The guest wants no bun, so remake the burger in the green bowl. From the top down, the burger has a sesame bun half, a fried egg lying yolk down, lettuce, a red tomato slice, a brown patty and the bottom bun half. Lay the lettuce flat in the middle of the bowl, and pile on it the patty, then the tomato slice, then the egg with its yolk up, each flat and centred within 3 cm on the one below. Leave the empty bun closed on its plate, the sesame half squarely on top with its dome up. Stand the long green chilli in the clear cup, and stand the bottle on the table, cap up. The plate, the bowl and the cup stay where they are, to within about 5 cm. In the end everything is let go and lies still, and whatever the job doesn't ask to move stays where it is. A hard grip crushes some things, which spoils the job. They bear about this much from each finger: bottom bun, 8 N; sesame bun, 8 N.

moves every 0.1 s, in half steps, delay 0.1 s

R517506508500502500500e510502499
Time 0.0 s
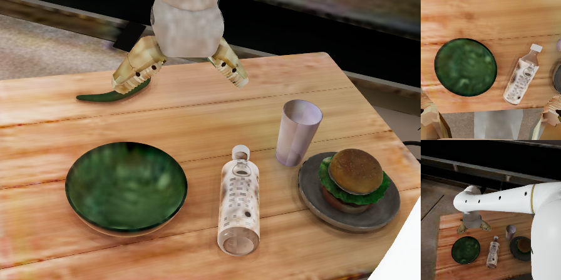C542 R505630409501600497403500475167e573519362

R563524526502508500500e534510498
R625548546502514500500e569522495
R683568548500520498500e599532486
R721582538500526498500e620538475
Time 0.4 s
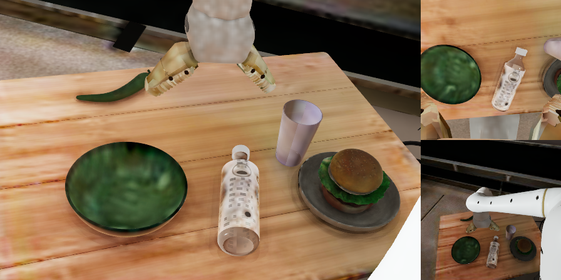C542 R521636415501600498402501480167e582522361

R738588518502528500500e630542460
R735586494500526502500e630542448
R711576475500524502500e616540444
R666562467500520500500e591534449
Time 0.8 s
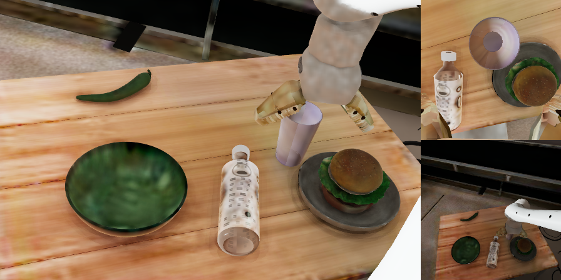C542 R566653419501600500400501496167e605529354

R601540471500512500500e557522465
R538518485e524510485
R506504497
hold
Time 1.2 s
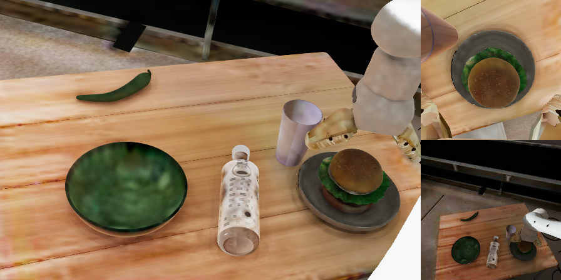C542 R584659415501600500400501504167e616533347

hold
hold
R500506500500500500460
R502510500500500500460
R502512500500500500460
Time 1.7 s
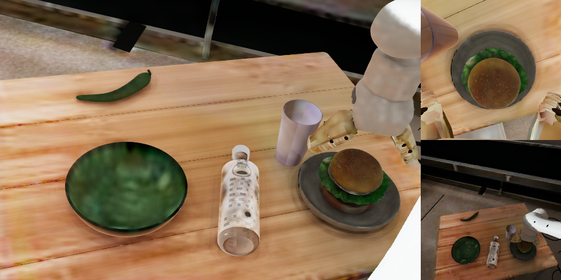C542 R584660415501600500400501503143e616534348

R504510499498500500477
R504510499498502500490
R504510501
R504508501
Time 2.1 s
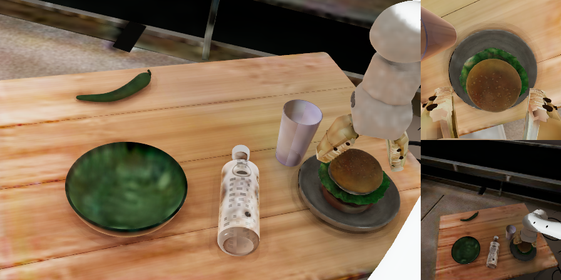C542 R584662415500600500400500504111e616535349

R504508501
R504508501
R504508501
R504506501
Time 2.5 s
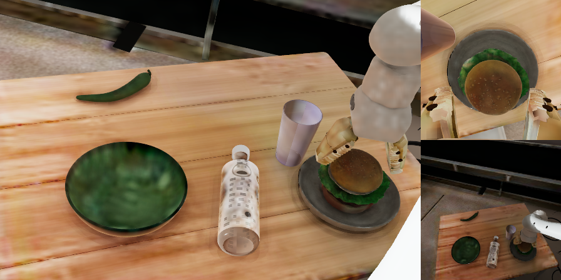C542 R584663415500600500400500504111e616536349

R504506501
R502508500
R502508500
R502508500
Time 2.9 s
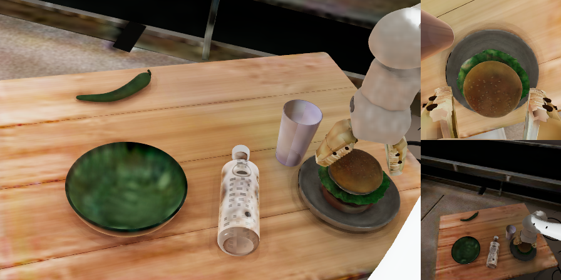C542 R585664415500600500400500504111e616536350

R502508498
R502506498
R502504498
hold
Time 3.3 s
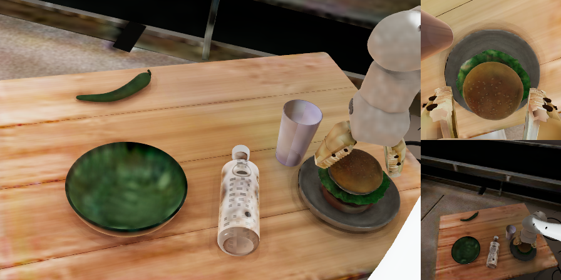C542 R585666415500600500400500504111e616537350

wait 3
R502500500500500500495
R500500500500500500495
R500500500500500500495
R500500500500500500495
R500500500500500500495
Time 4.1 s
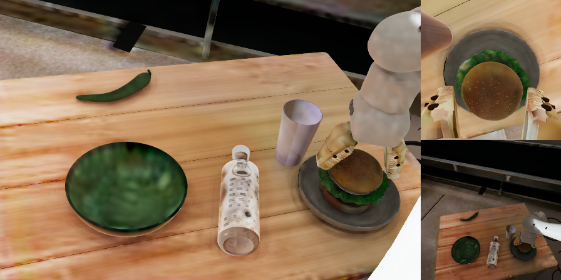C542 R585666415500600500400501504105e616537350

R500500500500500500495
R500500500500500500495
R500500500500500500495
R500500500500500500495
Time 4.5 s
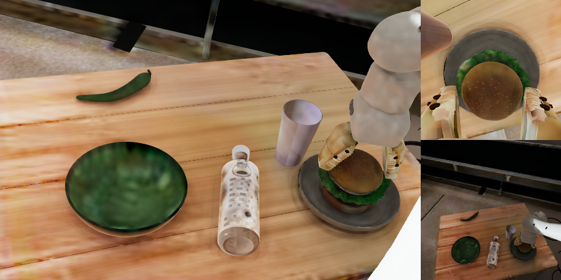C542 R585666415500600500400501504098e616537350

R500500500500500500495
R500500500500500500495
R500500500500500500495
R500500500500500500495
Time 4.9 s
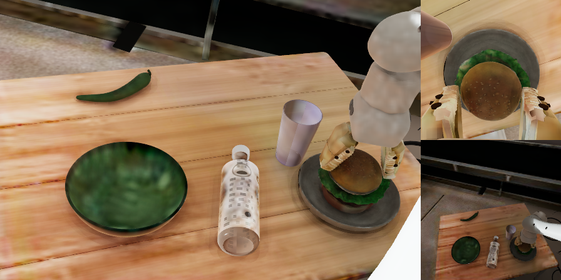C542 R585666415500600500400501504091e616537350

R500500500500500500495
R500500500500500500495
R500500500500500500508
R500488500
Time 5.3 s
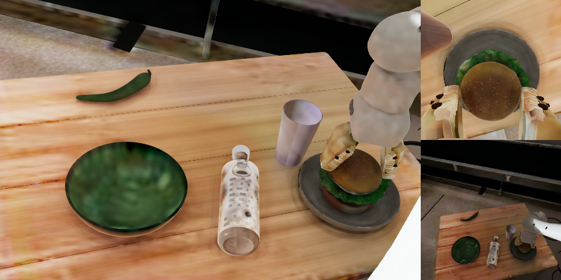C542 R585666415500600500400501504090e616537350

R500476500
R500466502
R499468504
R499468504
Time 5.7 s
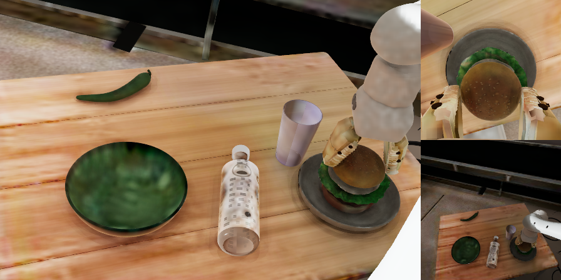C542 R585662415501600499400501504090e616535349

R498466502
R498464504
R499468504
R499480504
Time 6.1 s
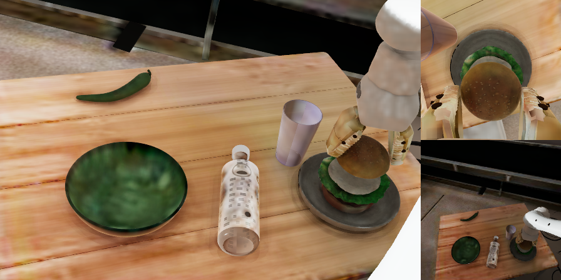C542 R585656415501600499400501504090e616532346

R498490502
R498496502
R498496502
R498496502
R498496502
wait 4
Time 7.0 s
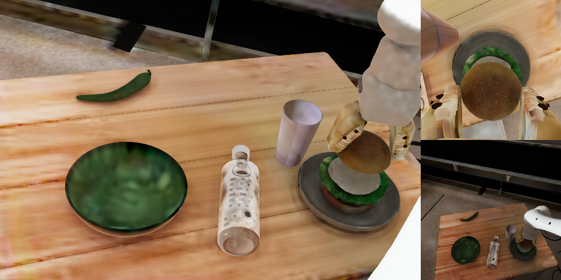C542 R585655415501600500400501504090e615531346

hold
R484482512500496500500e489494505
R440436543500486500500e459480521
R384384574502474500500e425464537
R342354581502466500500e406456542
R341358560502466502500e409460535
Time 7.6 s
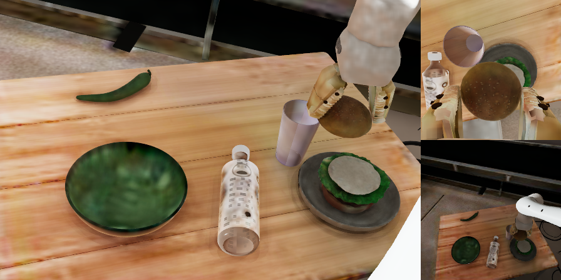C542 R570638424500600498400500492090e607527349

R385400536503476504500e437472520
R450456516502490500500e473488507
R491492505
hold
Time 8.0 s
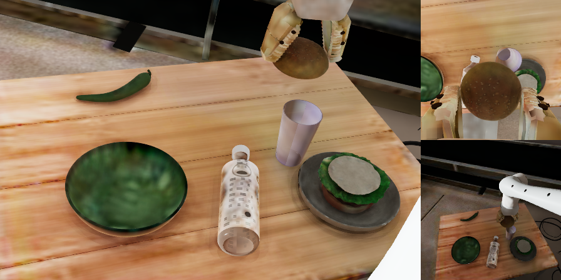C542 R551622430499600499403499478090e596522353

hold
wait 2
R482530516500498500500e489514525
R433600550500486502500e455550583
R374684573500472502500e407594641
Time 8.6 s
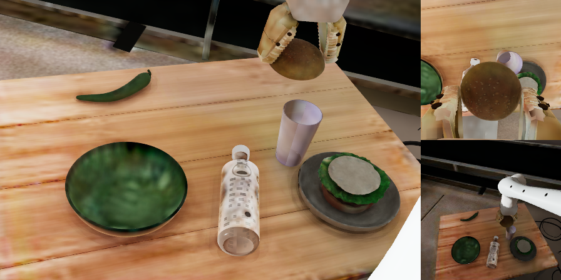C542 R548626434499600500403499476090e592526359

R341738564498464498500e368626663
R348734535497466496500e361628640
R396666511497476496500e396594588
R456574498496488498500e451542536
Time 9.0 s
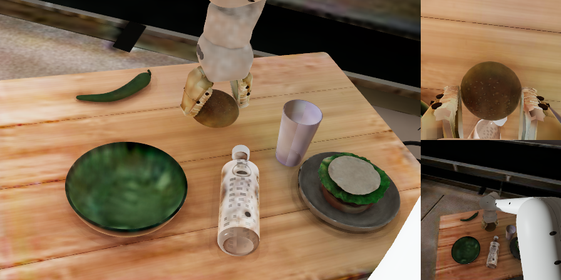C542 R521667445499600501410500456090e572545383

R492518499
hold
hold
hold
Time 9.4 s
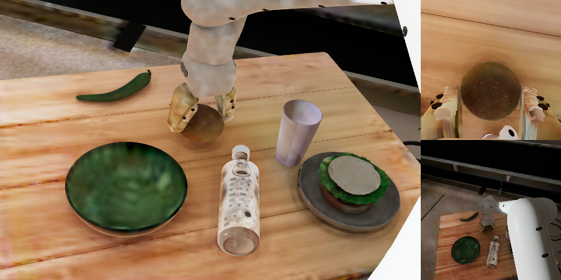C542 R518673445500600500412500453090e567550387

R500510500
R500518500
R500522500
R500520500
R500514500
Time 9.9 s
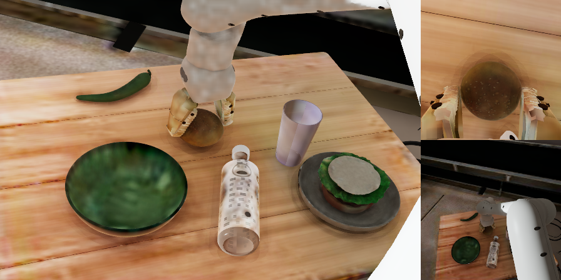C542 R518676445500600500412500453090e567551388

R500512500
R500512500
R500510500
R500506500500500498514
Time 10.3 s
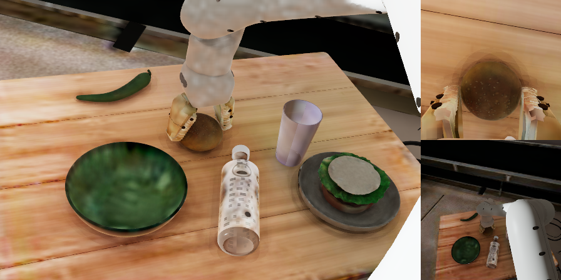C542 R518679445500600500412500453090e566553389

R500502502500500498513
R500500500500500500507
hold
hold
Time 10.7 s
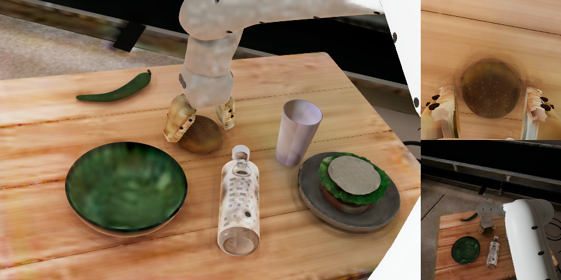C542 R518679445500600500412500453102e566553389

hold
R498488500500500500509
R498476500500500500508
R498468500
R500468500
R500478500
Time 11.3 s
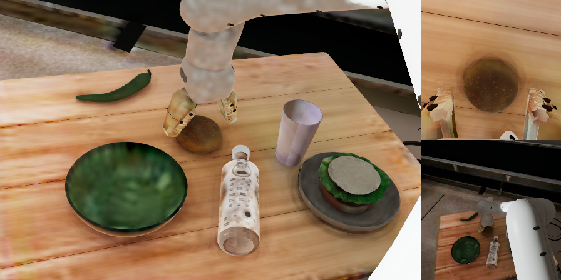C542 R518675445500600500412500453110e566551388

R498488500
R498496498
hold
hold
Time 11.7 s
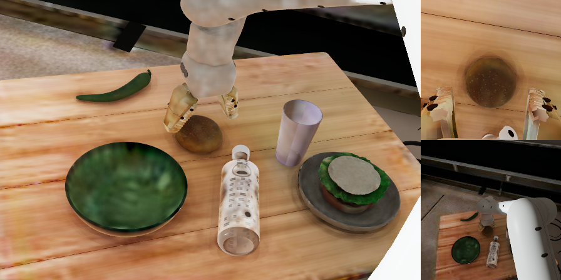C542 R518673445500600500412500453110e567550387

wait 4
R504494499e506498499
R512482498496498503500e523496493
R527464495493494509500e544494485
R539446495490494515500e568490476
R550426490489492521500e583488466
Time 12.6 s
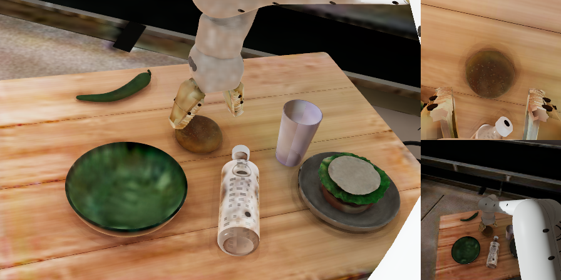C542 R521668443496600495414494450110e573549385

R556410489489488525500e594488456
R562396486490486529500e599486448
R565388482494484533500e601486438
R569380479497482536500e597484432
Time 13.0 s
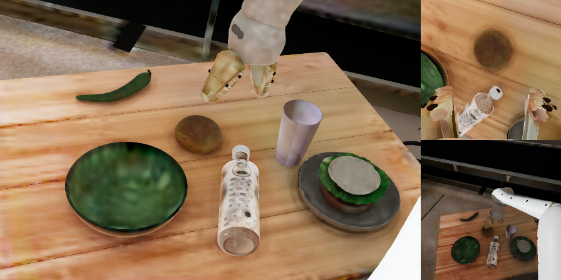C542 R531650439479596484424474441110e591546376

R568376476501482536500e590486429
R566378476504484535500e580486430
R560388475506484533500e567488434
R553406479509486527500e554490442
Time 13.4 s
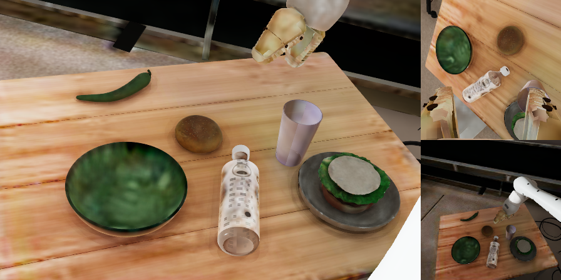C542 R543625433457588479444456430110e608544363

R540428483507490521500e540492455
R526456489504494513500e524496473
R512482498e510498487
R502496502
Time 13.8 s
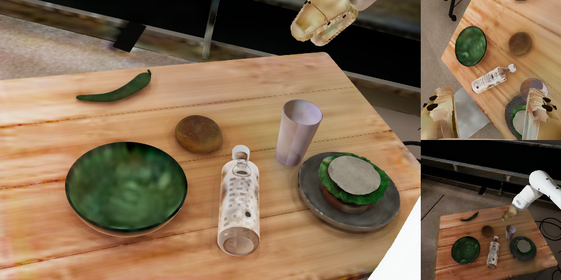C542 R550613429448583479455452424110e615542355

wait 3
R502504502e504502499
R510516499503498506500e513510496
R521532497506496513500e525524491
R533550492506494517500e538538489
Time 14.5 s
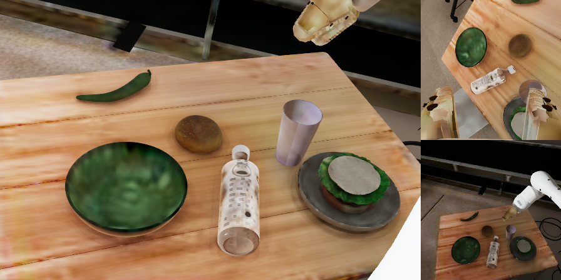C542 R551614430445581480458453422110e617544354

R540562489507492521500e546550486
R546574488511492526500e555560479
R551580482514494530500e562568470
R555582479518496531500e568574460
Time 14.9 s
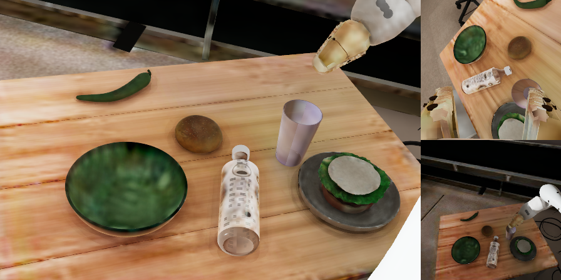C542 R558626428434573483472455415110e626553351

R558582475522498533500e571580451
R554580471524500533500e570584444
R554578469526504532500e567586436
R550570470530506532500e561586431
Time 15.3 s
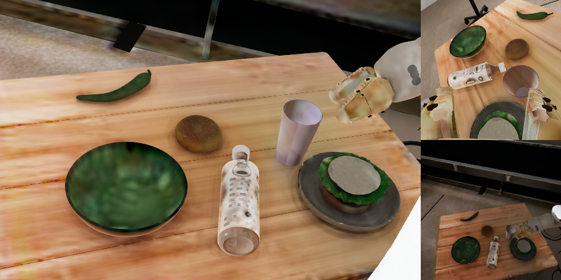C542 R569641424419558493484467407110e639569341

R548564470531508528500e554584428
R544558471529510524500e545580429
R538548475527512522500e537574432
R533540476524512517500e530564437
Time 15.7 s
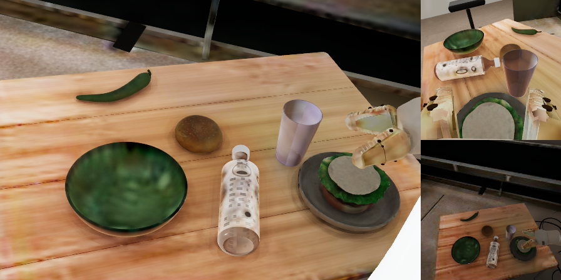C542 R578653419409541509484488402110e649584328

R527532479521510513500e521554448
R518522486515508510500e515540462
R509514491507504507500e507526477
R503506494e503512490
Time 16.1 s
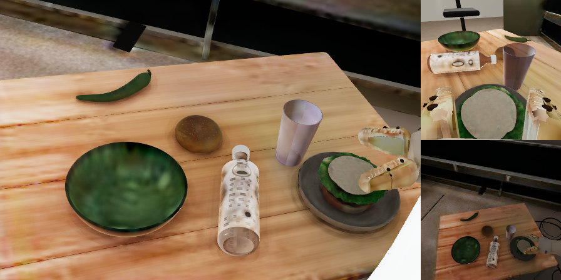C542 R582658416407532520479500402110e654594318

hold
hold
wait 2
R500512500
R500522500
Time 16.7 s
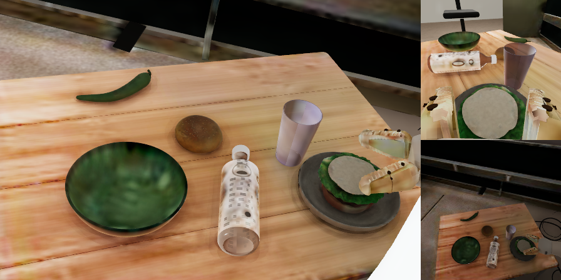C542 R583659415407531520479500402110e654595317

R500526500
R500526500
R500524500
R500516500
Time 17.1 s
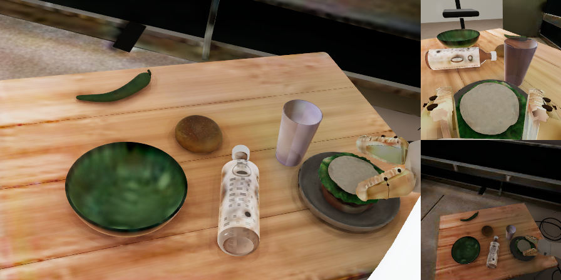C542 R583663416407531521479501402110e654598318

R500514500
R502516500
R502514498
R500510498
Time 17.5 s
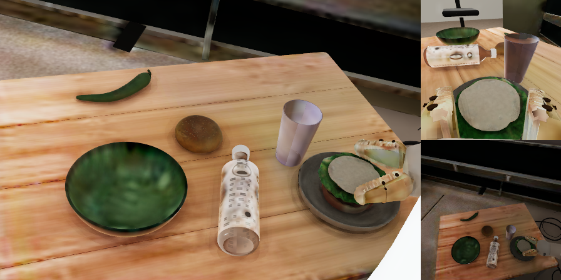C542 R583665416407530521479500402110e654599319

R500506500500500500495
R500506500500500500495
R500504500498500498494
R500504498498500498494
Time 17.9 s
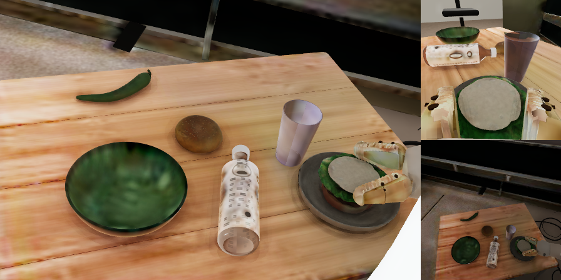C542 R583666416407530521478501402105e654600319

R500502498500500500494
R500502498500500500494
R500502500500500500494
R500502500500500500494
